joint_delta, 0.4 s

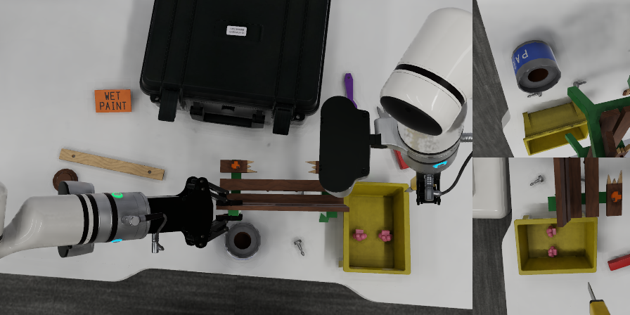R joints 65 87 -126 -83 67 108 -32, 330 -217 243, 0 -28 -96, 100 6 -2, 16. L joints -37 -75 166 93 -10 10 160, 275 22 172, 21 -80 -57, 97 8 25, 14. Camera 156 3 975, 23 2 -97, 10 -99 0

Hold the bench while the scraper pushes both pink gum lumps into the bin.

R500500500500500500500484 L552627515528596609438486
